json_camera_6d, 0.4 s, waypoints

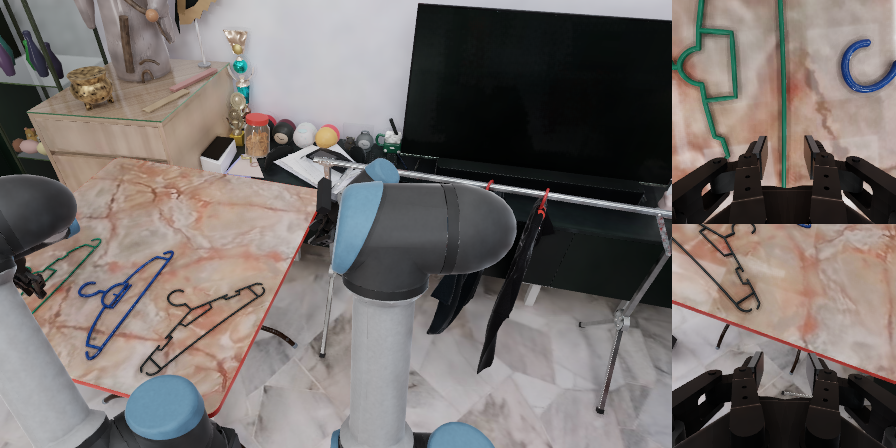R -56 24 1196, -57 48 67, 2 -81 59, 40. L -813 182 1214, 5 68 73, 96 16 -22, 33. Camera 1710, 0 -76 -65
{"right": {"position": [-0.056, 0.024, 1.196], "rotation": [-0.821, -0.346, -0.454, 0.016, -0.809, 0.587], "gripper": 0.040}, "left": {"position": [-0.813, 0.182, 1.214], "rotation": [0.270, -0.711, 0.649, 0.961, 0.161, -0.224], "gripper": 0.033}}

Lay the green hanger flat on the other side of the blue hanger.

{"right": {"position": [-0.057, 0.024, 1.196], "rotation": [-0.821, -0.346, -0.454, 0.016, -0.809, 0.588], "gripper": 0.040}, "left": {"position": [-0.755, 0.078, 1.136], "rotation": [0.223, -0.686, 0.693, 0.974, 0.133, -0.182], "gripper": 0.033}}
